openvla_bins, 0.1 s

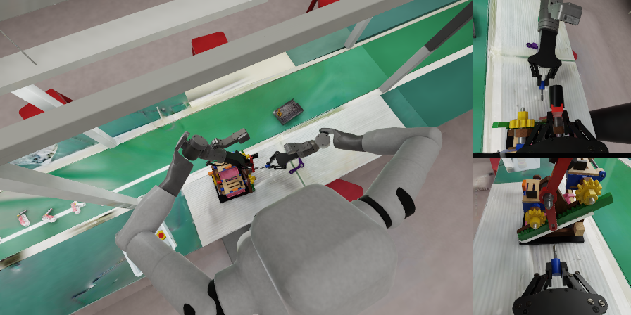R 153 36 969, -85 41 34, -33 -90 27, 14. L 54 23 858, 77 21 60, 31 70 -64, 14. Camera 1014, 0 -29 -96

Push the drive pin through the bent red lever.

123 130 128 128 126 128 39 128 128 128 128 128 128 41
